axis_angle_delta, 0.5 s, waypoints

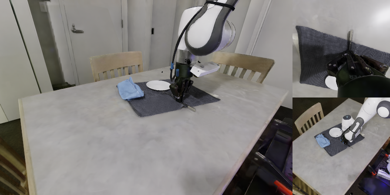R 514 32 18, -1 0 -100, 2 100 0, 11. Camera 201 509 310, 66 -59 -46, -65 -76 4

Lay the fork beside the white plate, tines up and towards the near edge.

position: 0.0 0.0 0.0; gripper: 0.0
